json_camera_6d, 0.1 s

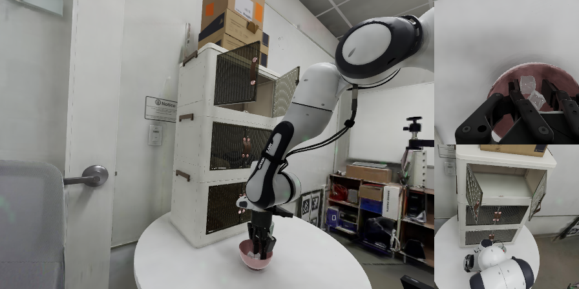R 155 402 636, -5 100 0, 40 2 -92, 38. Camera 442, 7 -100 -2
{"arm": {"position": [0.155, 0.402, 0.636], "rotation": [0.914, 0.045, 0.403, 0.402, 0.023, -0.915], "gripper": 0.038}}

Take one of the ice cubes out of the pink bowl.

{"arm": {"position": [0.156, 0.409, 0.640], "rotation": [0.907, 0.045, 0.419, 0.418, 0.043, -0.908], "gripper": 0.034}}
